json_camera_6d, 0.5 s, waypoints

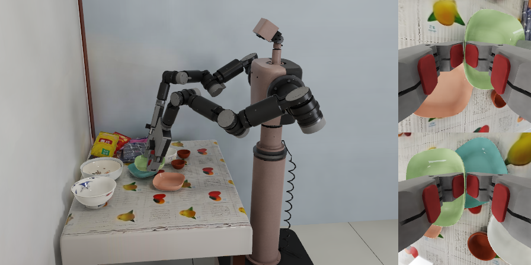R -259 123 1941, -24 97 -4, -13 1 99, 10. L -227 169 1818, -33 73 60, -12 -66 74, 9. Camera 862, 0 -94 -34
{"right": {"position": [-0.259, 0.123, 1.941], "rotation": [-0.963, -0.242, -0.119, -0.125, 0.009, 0.992], "gripper": 0.010}, "left": {"position": [-0.227, 0.169, 1.818], "rotation": [-0.937, -0.171, -0.304, -0.120, -0.659, 0.742], "gripper": 0.009}}

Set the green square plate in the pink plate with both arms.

{"right": {"position": [-0.199, 0.146, 1.907], "rotation": [-0.957, -0.291, 0.001, -0.005, 0.020, 1.000], "gripper": 0.009}, "left": {"position": [-0.187, 0.183, 1.780], "rotation": [-0.956, -0.219, -0.194, -0.005, -0.651, 0.759], "gripper": 0.009}}
